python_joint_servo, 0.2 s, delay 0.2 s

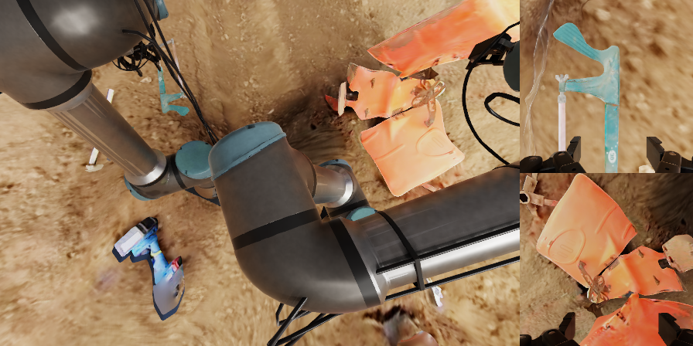R joints 44 -126 110 -96 -70 -41, 379 -326 618, 49 -1 -87, 2 100 0, 87. L joints 132 -80 112 -116 -94 3, 281 657 305, -1 -12 -99, -64 77 -8, 72. Camera -146 -16 995, 29 14 -95, 40 -91 -1
right.servo_j([0.762, -2.191, 1.914, -1.672, -1.223, -0.724])
right.gripper.move(0.087)
left.servo_j([2.309, -1.405, 1.947, -2.023, -1.649, 0.050])
left.gripper.move(0.072)

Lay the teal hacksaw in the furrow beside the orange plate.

left.servo_j([2.300, -1.361, 2.001, -2.128, -1.642, 0.048])
left.gripper.move(0.052)
